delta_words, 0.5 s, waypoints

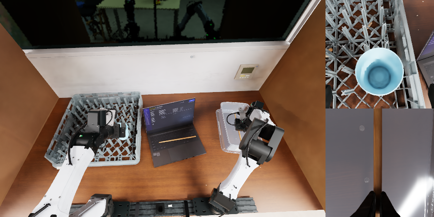R 468 805 476, 6 97 25, 99 -3 -13, 7. L -245 622 382, 6 74 67, 100 -2 -6, 92. Camera 852, -1 78 63, 100 2 0

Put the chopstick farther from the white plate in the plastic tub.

R left 8 down 14 near 4 tipnear 1 ccw 2 tipleft 2 open 15 L right 0 tipaway 0 open 1
